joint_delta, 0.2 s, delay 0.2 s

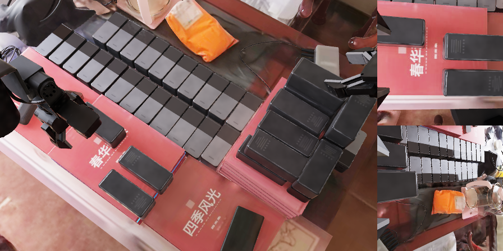R joints -81 -30 66 -56 -35 37 57, 669 -145 325, 30 64 -71, 90 -43 0, 79. L joints -71 69 -80 -86 1 -5 -78, 445 382 195, -6 -16 -99, -94 35 0, 69. Camera 207 55 994, 37 10 -92, 25 -97 0

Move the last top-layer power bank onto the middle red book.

R543517505533508447479496 L500500500500500500500499
